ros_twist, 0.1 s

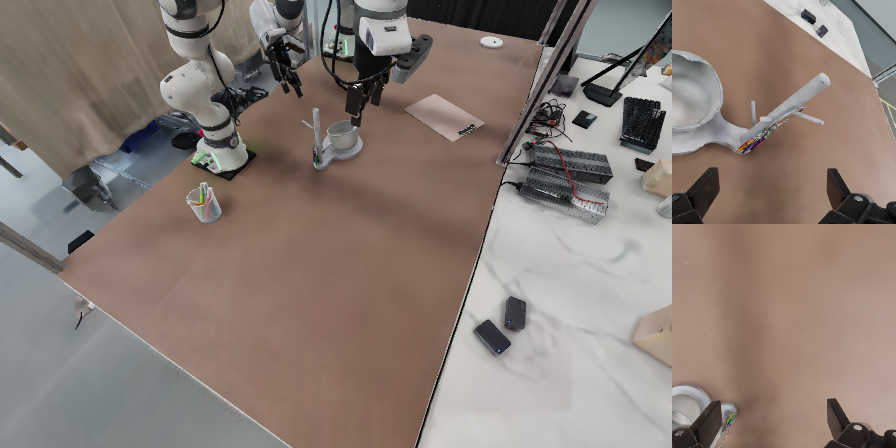R 613 -584 453, -7 1 -100, -4 -100 0, 88. L 197 -302 240, 68 -45 -58, -1 -79 61, 88. Camera 859 -1144 868, -30 51 -81, 87 49 -2

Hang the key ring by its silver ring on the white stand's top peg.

finished: true
